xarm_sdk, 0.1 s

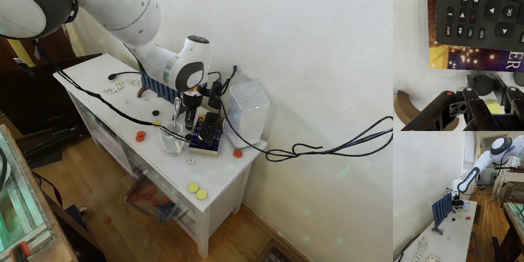R 601 -122 19, -7 10 -99, -82 -58 0, 30. Camera 187 -588 593, 50 51 -70, 70 -71 -3
arm.set_servo_cartesian([601.5, -122.2, 19.4, 179.8, 7.1, -54.7])
arm.set_gripper_position(288)

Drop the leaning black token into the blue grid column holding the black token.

arm.set_servo_cartesian([612.6, -122.9, 73.5, 181.9, 9.2, -56.9])
arm.set_gripper_position(0)
